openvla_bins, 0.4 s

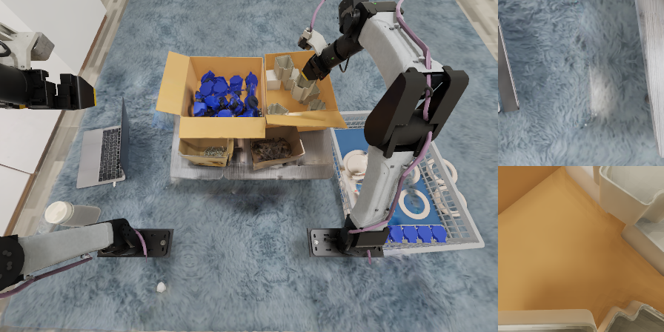R 187 -304 633, -45 4 89, 60 -73 33, 4. L -385 -141 408, 3 -10 99, 100 0 -3, 94. Camera 618, -1 -38 -93

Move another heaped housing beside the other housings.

144 120 137 123 154 197 0 128 128 128 128 128 128 255
